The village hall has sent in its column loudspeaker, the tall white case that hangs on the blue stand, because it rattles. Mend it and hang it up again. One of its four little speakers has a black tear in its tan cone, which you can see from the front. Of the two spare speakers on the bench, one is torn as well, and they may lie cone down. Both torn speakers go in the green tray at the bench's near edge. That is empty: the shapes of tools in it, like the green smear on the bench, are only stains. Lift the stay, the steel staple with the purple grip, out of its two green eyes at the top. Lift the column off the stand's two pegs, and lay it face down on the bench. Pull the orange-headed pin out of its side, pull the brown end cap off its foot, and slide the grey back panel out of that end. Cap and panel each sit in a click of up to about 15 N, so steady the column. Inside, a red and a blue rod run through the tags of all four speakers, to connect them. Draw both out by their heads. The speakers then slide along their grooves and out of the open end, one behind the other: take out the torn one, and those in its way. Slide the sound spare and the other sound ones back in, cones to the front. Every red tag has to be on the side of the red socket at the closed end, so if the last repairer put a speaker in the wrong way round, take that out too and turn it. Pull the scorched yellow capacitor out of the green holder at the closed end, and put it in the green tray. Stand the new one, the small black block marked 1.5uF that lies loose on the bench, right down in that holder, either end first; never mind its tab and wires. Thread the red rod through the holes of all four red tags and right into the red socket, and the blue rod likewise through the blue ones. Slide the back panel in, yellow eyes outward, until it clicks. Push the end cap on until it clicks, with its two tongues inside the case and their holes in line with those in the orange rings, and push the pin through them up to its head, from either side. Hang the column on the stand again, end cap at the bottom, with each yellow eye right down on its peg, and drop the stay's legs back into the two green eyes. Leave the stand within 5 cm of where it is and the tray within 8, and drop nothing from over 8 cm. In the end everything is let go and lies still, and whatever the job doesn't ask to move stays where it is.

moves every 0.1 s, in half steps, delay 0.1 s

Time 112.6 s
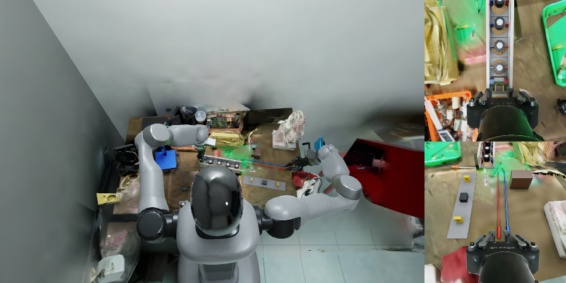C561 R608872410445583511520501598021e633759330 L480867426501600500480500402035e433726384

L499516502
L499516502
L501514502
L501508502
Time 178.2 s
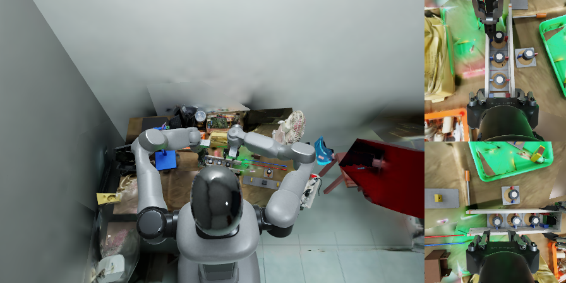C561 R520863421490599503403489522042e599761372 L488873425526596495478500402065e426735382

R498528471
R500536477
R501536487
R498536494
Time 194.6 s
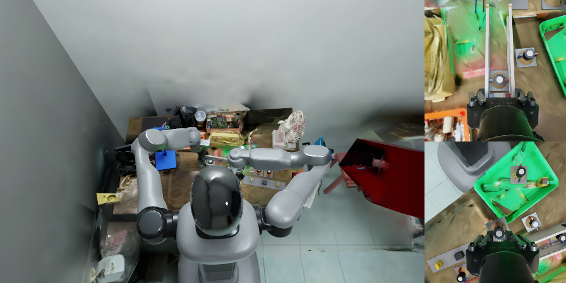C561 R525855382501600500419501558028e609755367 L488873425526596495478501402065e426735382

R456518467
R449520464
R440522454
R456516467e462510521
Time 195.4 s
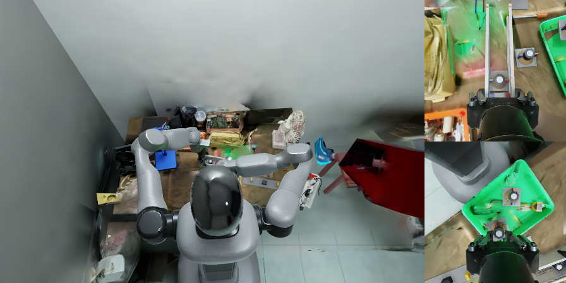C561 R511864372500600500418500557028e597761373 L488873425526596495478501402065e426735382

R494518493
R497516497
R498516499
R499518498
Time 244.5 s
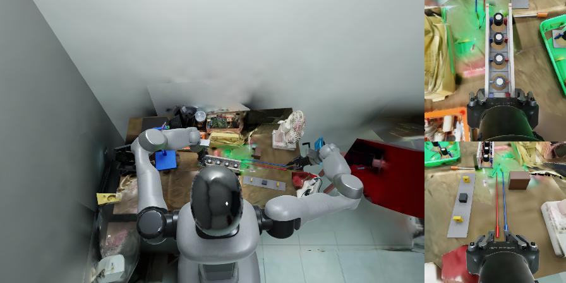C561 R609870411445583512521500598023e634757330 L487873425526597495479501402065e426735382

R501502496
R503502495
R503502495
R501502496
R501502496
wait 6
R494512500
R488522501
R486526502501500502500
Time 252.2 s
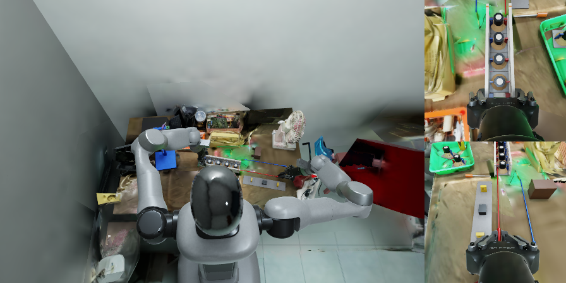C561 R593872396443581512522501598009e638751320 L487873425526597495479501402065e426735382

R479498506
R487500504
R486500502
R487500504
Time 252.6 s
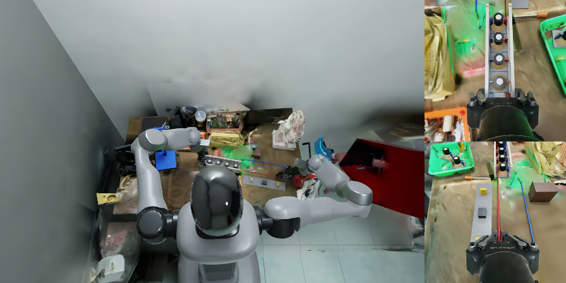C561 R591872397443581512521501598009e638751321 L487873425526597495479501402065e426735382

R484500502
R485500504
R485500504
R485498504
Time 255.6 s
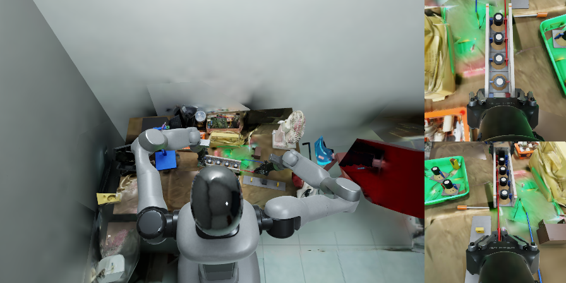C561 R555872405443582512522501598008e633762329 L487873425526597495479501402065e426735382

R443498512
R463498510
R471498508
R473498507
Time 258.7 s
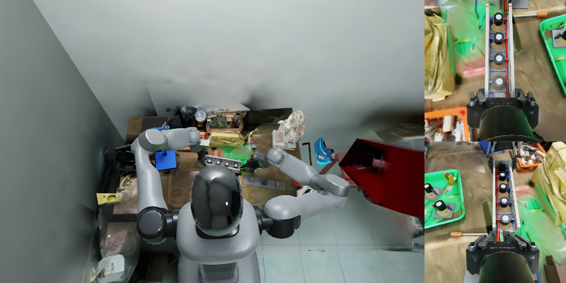C561 R538871409443581513522500598020e627768335 L487873425526597495478501402065e426735382

R503502495
R503502495
R503502495
R517484493
R531466491
R555468505
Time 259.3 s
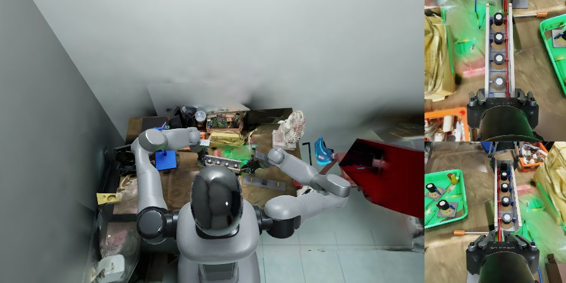C561 R540869406443581510521502598020e629766334 L487873425526597495478501402065e426735382

R574480519
R578490520
R581494521
R581496521
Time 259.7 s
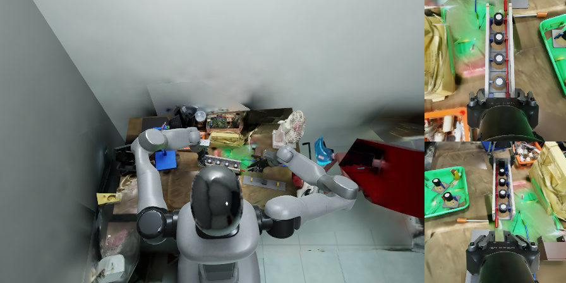C561 R552866407442581510520502598020e632761330 L487873425526597495478501402065e426735382

R583498523
R583498523e506498484
R583498523e504500484
R582502519
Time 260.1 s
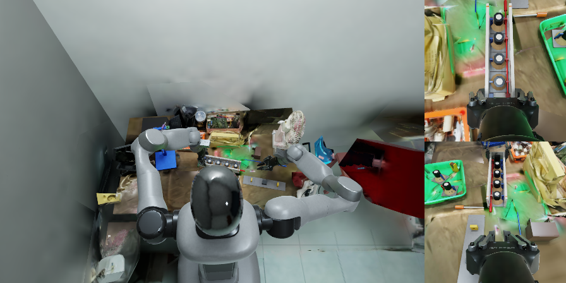C561 R567866410442581511520501598020e634760328 L487873425526597495478501402065e426735382

R583506516501502498500
R586506518
R585504522
R583504523
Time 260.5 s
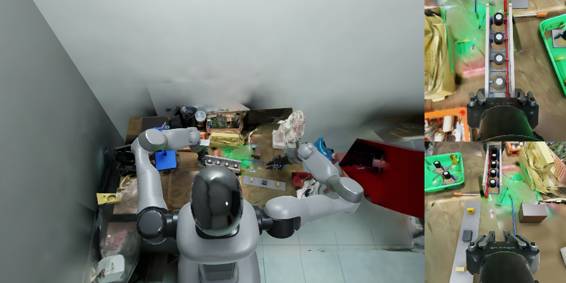C561 R581867411442581510519502598020e634759328 L487873425526597495478501402065e426735382

R583506521
R580506519
R574506521503504497500
R565506519e491518507
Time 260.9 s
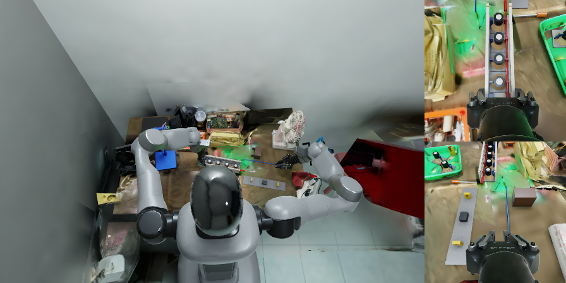C561 R596868413443582510520501598020e633760329 L487873425526597495478501402065e426735382

R554506516e489520507
R543506513
R536504511
R530502512
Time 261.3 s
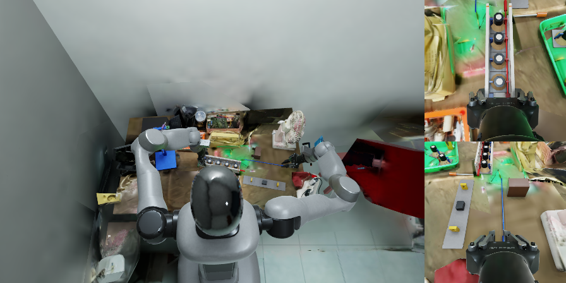C561 R604870414443582511520501598020e632763330 L487873425526597495478501402065e426735382

R527500513
R522502513
R520500511
R517500510
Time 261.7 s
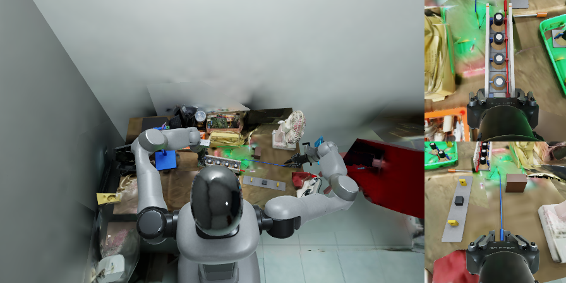C561 R607870414444582511520501598020e631763331 L487873425526597495478501402065e426735382

R517500510
R517500510
R513498511
R509498510
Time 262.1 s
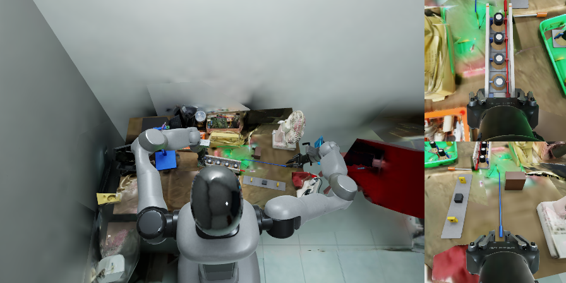C561 R610871415444582511520501598020e630764332 L487873425526597495478501402065e426735382

R505498509
R505498509
R505498509
R504498505
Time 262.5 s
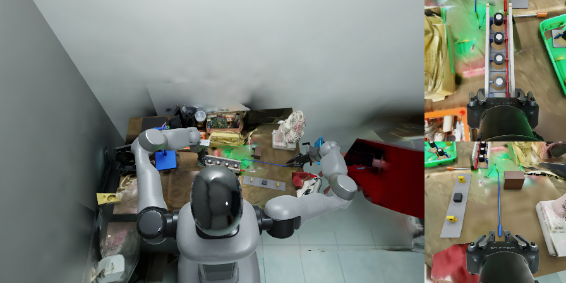C561 R610870415444582511521500598020e630764333 L487873425526597495478501402065e426735382

hold
hold
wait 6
R492512502
R487522504
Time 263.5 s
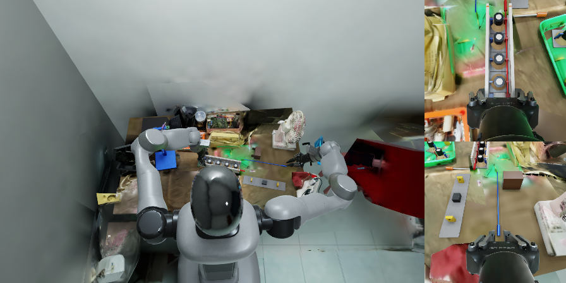C561 R610871416444582513521499598020e630764333 L487873425526597495478501402065e426735382

R482526501498498499500
R489518499
R492514500
R492512502
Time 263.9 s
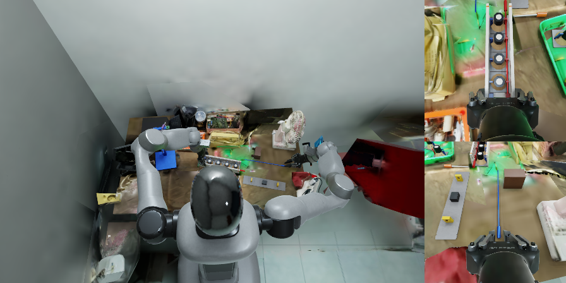C561 R608874417445582512520500598020e628766334 L487873425526597495478501402065e426735382

R490514501
R489514499
R491516498
R491516498
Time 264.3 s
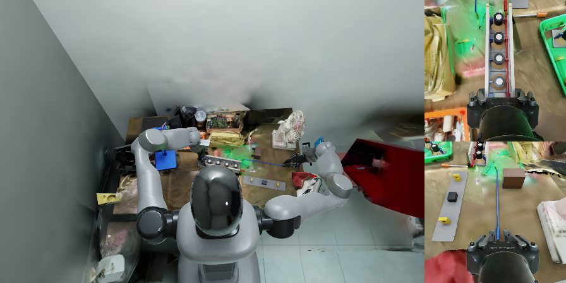C561 R607876417445582512520500598020e628767335 L487873425526597495478501402065e426735382

R493512498
R495508497
R497506497
R497506497500500500480
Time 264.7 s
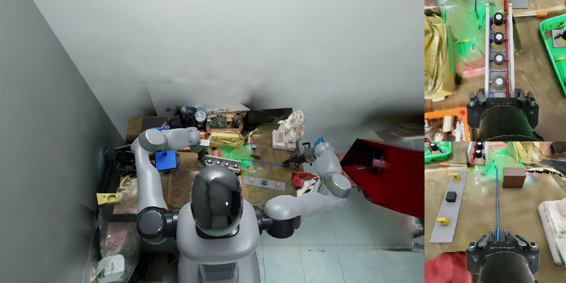C561 R606877417444582512520500598020e627768336 L487873425526597495478501402065e426735382

R499504496500500500480
R499502496500500500488
R499500498498500501493
R501500498498500501493
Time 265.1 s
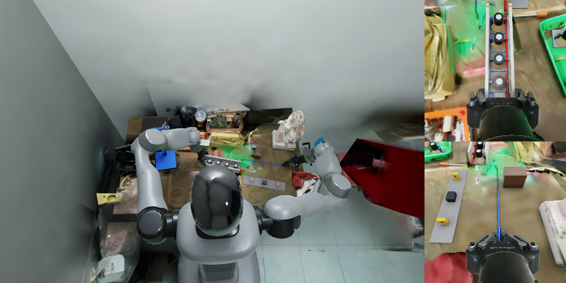C561 R606878417444582511520500598008e627768335 L487873425526597495478501402065e426735382

R500500500500500500493
hold
hold
hold
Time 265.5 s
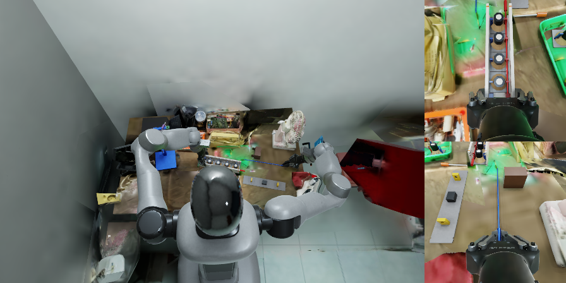C561 R605878417444582511520500598008e627768335 L487873425526597495478501402065e426735382

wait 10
R500484500
R499468498
R493468483
R486476471
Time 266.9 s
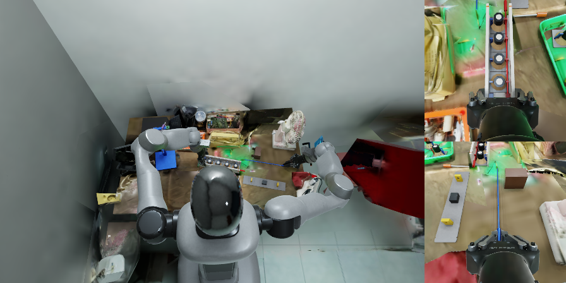C561 R606874415445583511521501598009e630765332 L487873425526597495478501402065e426735382

R480488458501500502492
R479492460
R485494475
R483494482
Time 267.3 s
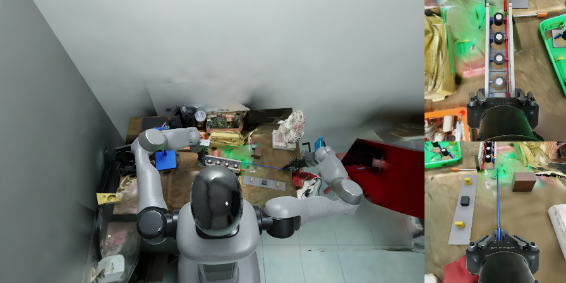C561 R603872407444582511521501598009e634761325 L487873425526597495478501402065e426735382

R478496487502502501492
R477496486
R485496490
R485496500
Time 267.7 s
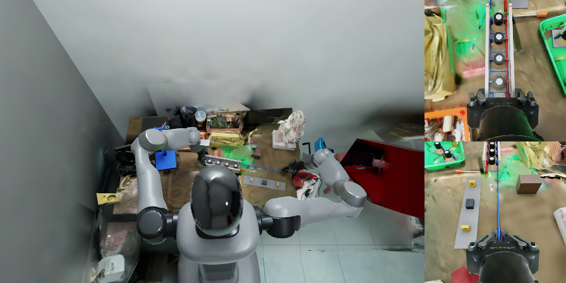C561 R600872405444582512521500598009e635759323 L487873425526597495478501402065e426735382

R487498504
R483498505
R483500507
R483500507
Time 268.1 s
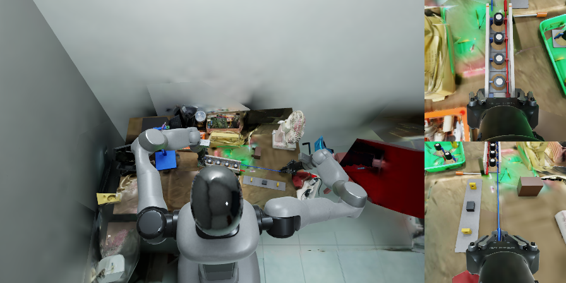C561 R598872405444582512522500598009e636759322 L487873425526597495478501402065e426735382

R483500507
R485498506
R491498505
R495498504
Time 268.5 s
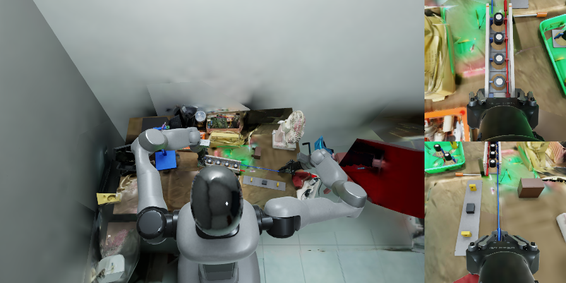C561 R596872405444582512522501598009e635759323 L487873425526597495478501402065e426735382

R495500505
R495500505
R497498503
hold
hold
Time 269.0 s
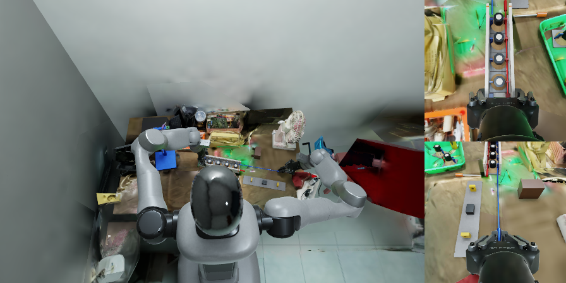C561 R596872406444582512522500598009e635759323 L487873425526597495478501402065e426735382

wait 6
R493500504
R487500506
R483500507
R478500504
R486502502
R486502502
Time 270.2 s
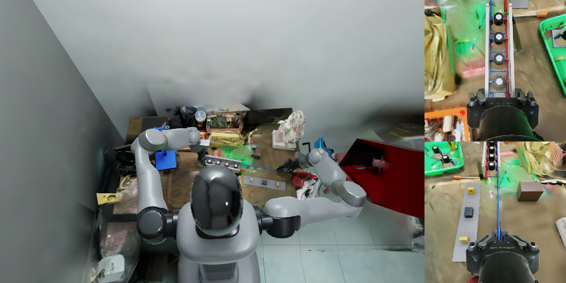C561 R593871407444582512522500598009e635759323 L487873425526597495478501402065e426735382

R488502501
R486502502
R486502502
R484502502
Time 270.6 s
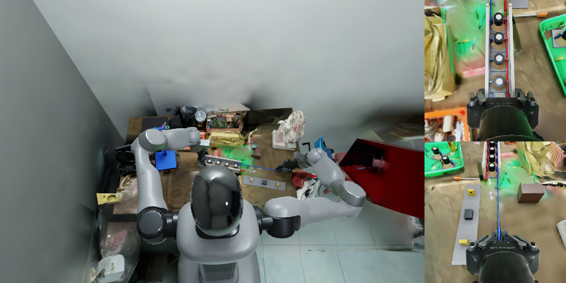C561 R591872407444582512522500598009e635759323 L487873425526597495478501402065e426735382

R484500502
R488500503
R492500502
R496502501
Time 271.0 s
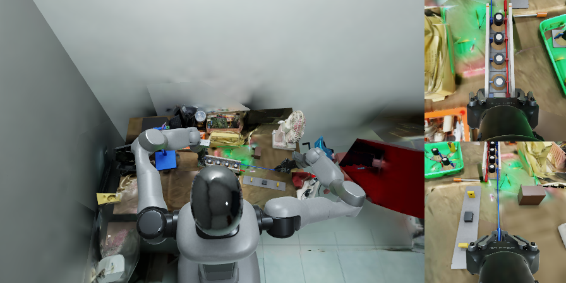C561 R590872407444582512522500598009e635760324 L487873425526597495478501402065e426735382

hold
hold
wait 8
R478500504
R458502507
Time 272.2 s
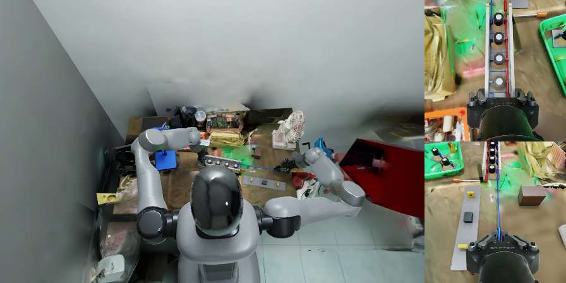C561 R589872407445582512522500598008e634760324 L487873425526597495478501402065e426735382

R441500510
R439498511
R437498511
R437498511
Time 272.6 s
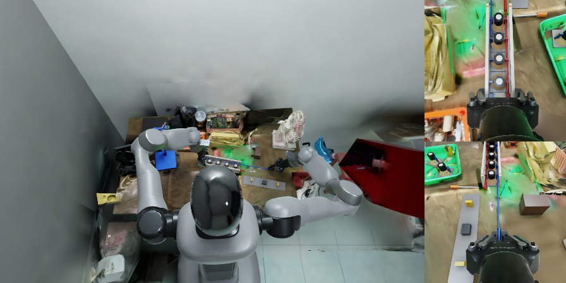C561 R578872410444582512522500598008e633763326 L487873425526597495478501402065e426735382

R439498511
R439498513
R439498513
R437498511e484528509
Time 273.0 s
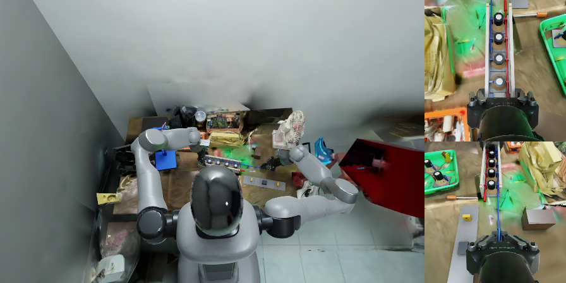C561 R566872413444582512522500598008e631766329 L487873425526597495478501402065e426735382

R439498511e482530509
R437496511
R439496513
R443496512
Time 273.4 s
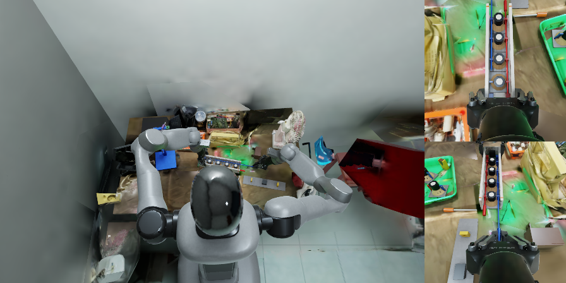C561 R555872415444582512522500598008e628770331 L487873425526597495478501402065e426735382

R463496508
R469498507
R469498507
R464498506
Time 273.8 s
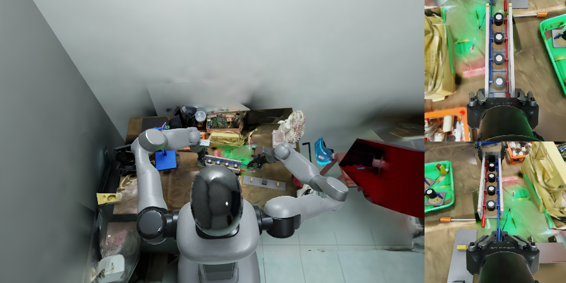C561 R547872416444582512522500598008e625773333 L487873425526597495478501402065e426735382

R480498503
R484498502
R485498504
R482498503
